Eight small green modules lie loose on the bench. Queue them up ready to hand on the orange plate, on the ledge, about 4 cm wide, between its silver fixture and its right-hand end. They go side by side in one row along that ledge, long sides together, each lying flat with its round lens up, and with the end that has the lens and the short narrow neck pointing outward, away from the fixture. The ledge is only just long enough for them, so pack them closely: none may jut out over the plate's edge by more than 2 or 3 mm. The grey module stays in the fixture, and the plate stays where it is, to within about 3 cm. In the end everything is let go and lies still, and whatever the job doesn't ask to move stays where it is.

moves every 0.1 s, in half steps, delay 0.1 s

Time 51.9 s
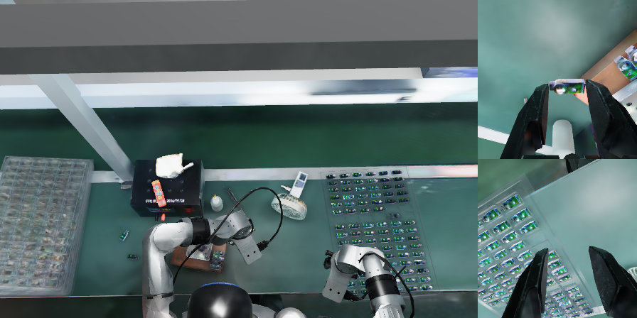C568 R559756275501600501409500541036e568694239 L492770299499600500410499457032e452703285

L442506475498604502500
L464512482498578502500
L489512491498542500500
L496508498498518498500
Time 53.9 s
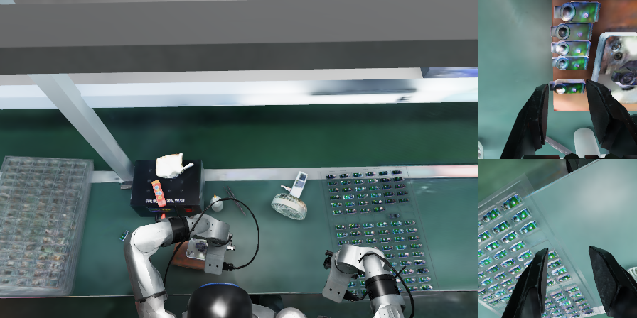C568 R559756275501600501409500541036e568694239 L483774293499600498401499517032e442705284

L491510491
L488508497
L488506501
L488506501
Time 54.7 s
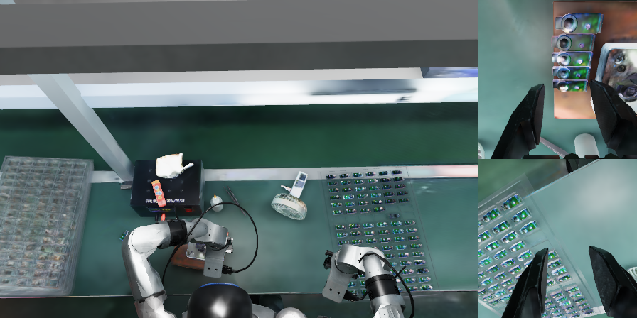C568 R559756275501600501409500541036e568694239 L482775292501600499401501517039e441706284

L496480500
L498462500
L488450499
L478452496500500500500
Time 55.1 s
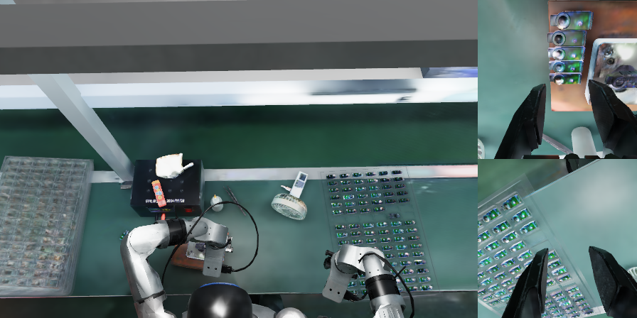C568 R559756275501600501409500541036e568694239 L481772292499600500401499517037e440704283

L432468492
L397482488500498500500
L360494488500500502509
L345504480500504504509
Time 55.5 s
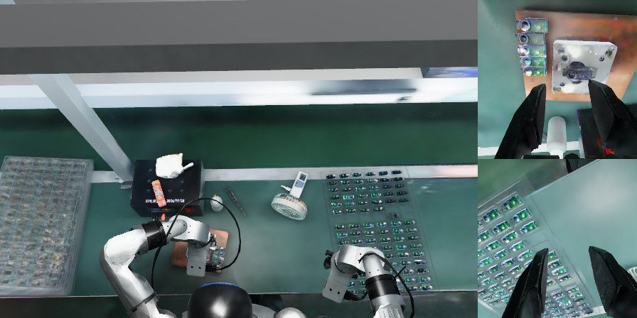C568 R559756275501600501409500541036e568694239 L469765292500600500401500512039e429701276

L335510479498504504506
L333512481498504504500
L335524485497504506500
L333536485499504506500
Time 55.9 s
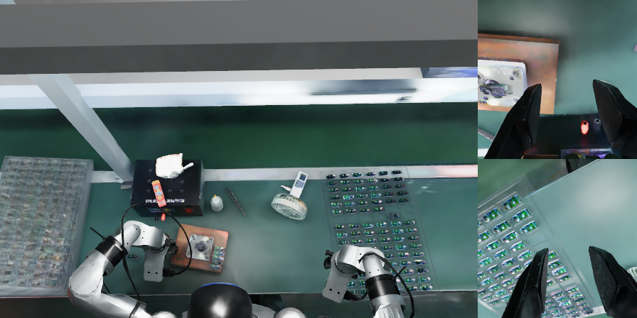C568 R559756275501600501409500541036e568694239 L438767288502600499401502510046e414703260

L356548490499502508500
L380550496501500508500
L427542504501502506500
L457534505503500506500
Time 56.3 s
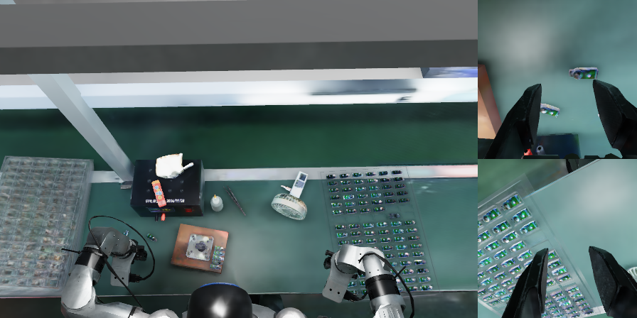C568 R559756275501600501409500541036e568694239 L418776286501600498401501511046e411706254

L481518504
L490510501
L490506499
L490506497
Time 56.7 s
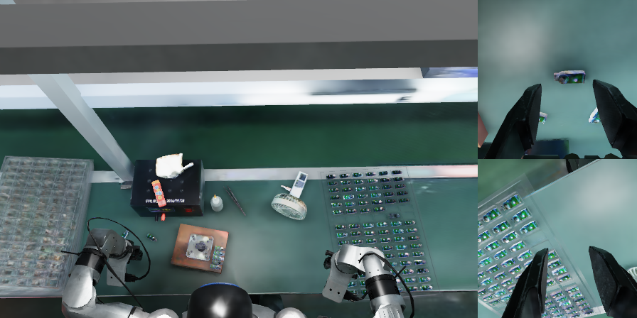C568 R559756275501600501409500541036e568694239 L417777287500600500401500511046e411707254

L491504495
L493504495
L494504495
L494504497
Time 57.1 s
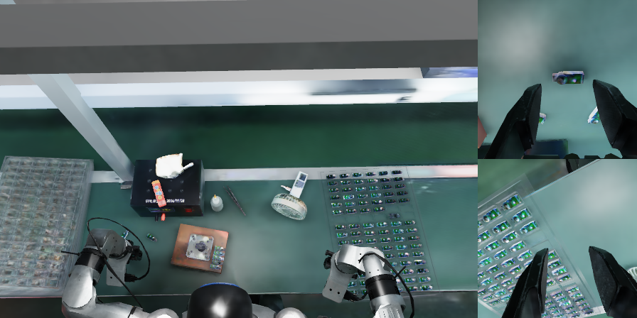C568 R559756275501600501409500541036e568694239 L417778287500600500401500511046e411707254

L496502498
hold
hold
hold
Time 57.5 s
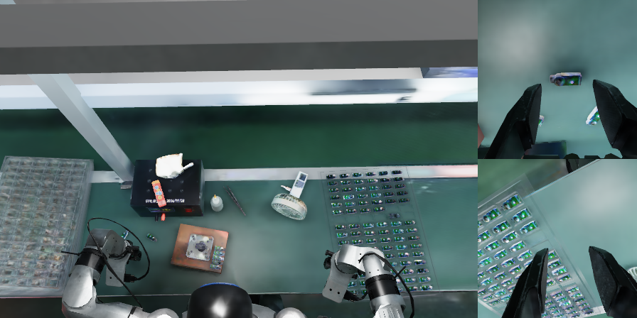C568 R559756275501600501409500541036e568694239 L416778287499600499401499511046e411707254

L502512500
L502522502500498500500
L500522504
L499514506
L500506504502498500481
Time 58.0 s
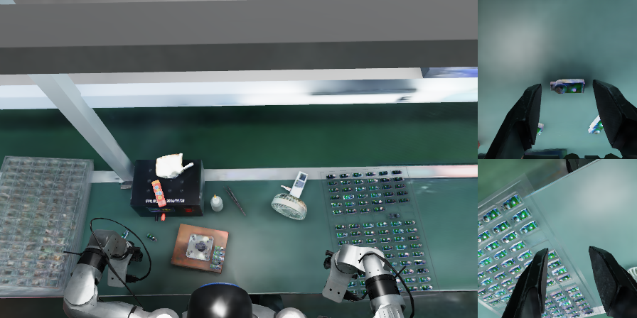C568 R559756275501600501409500541036e568694239 L416781287499600499400499510046e411708255

L500504504500500500481
L500500502500500500489
L500498502500500500495
L500468500500500500495
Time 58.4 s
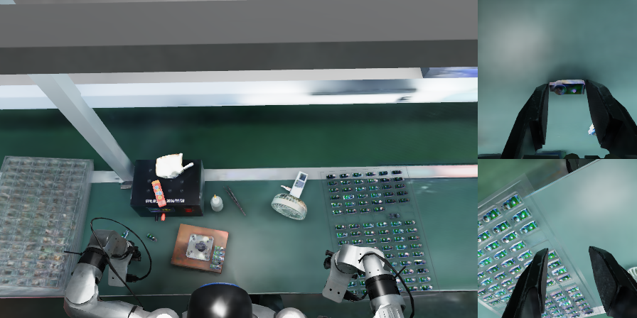C568 R559756275501600501409500541036e568694239 L416782287499600499400499510032e411708255

L502438500
L532410506500502498506
L562402507
L615408511498506496500
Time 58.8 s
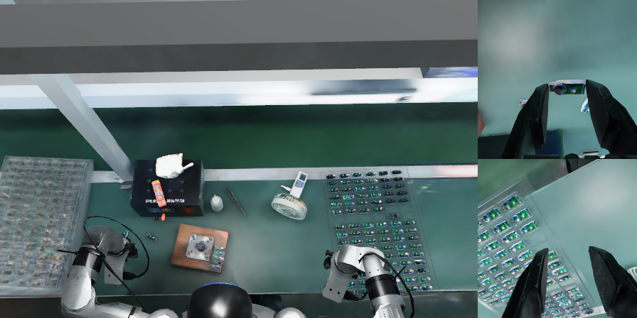C568 R559756275501600501409500541036e568694239 L418769289496600501400496509032e412704256

L653420514497508494500
L680450510493506493500
L680472509491502493500
L678496510493500495500
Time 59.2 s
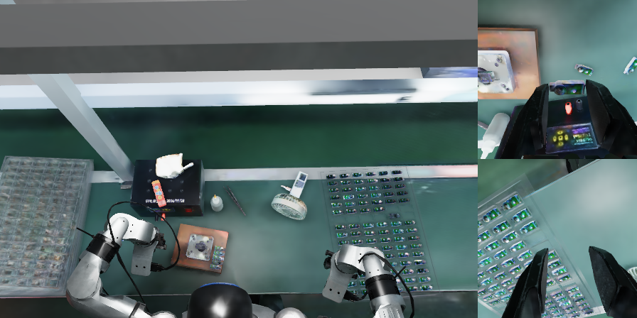C568 R559756275501600501409500541036e568694239 L442759293497600501401497516032e417701263

L677504516
L666522523500498496500
L654536524502498496500
L606548524502496496500
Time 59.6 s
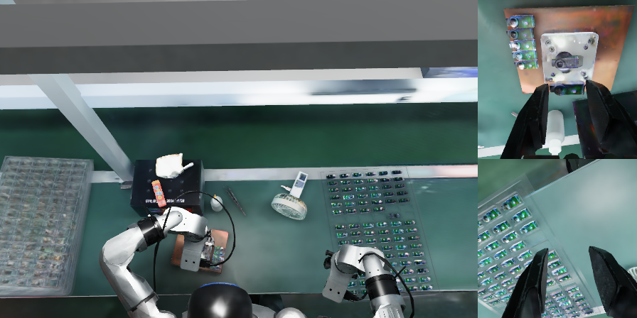C568 R559756275501600501409500541036e568694239 L472763294497600498402498520032e431703278

L564550523506496497500
L528540519506496497500
L515528512504498496500
L507510509
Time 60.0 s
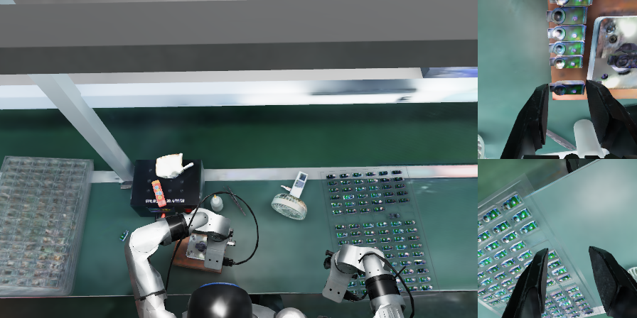C568 R559756275501600501409500541036e568694239 L483772297498600498402498519032e441710284

L506502505
L508496503
L508494503
L508494503
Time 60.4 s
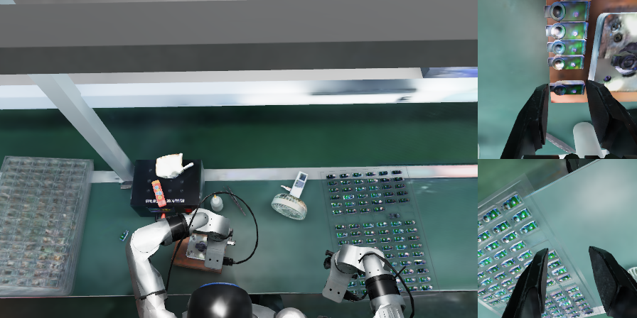C568 R559756275501600501409500541036e568694239 L482774297498600499402498518032e442711284

L506494503
L506494503
L506494503
L504494500
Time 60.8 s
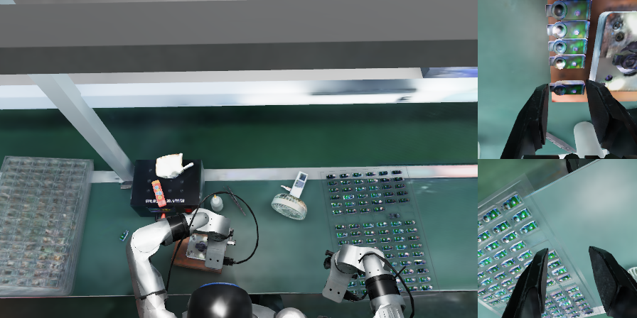C568 R559756275501600501409500541036e568694239 L483773297498600499402498518032e442711284

L504496500
hold
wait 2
L499508494
L497514490
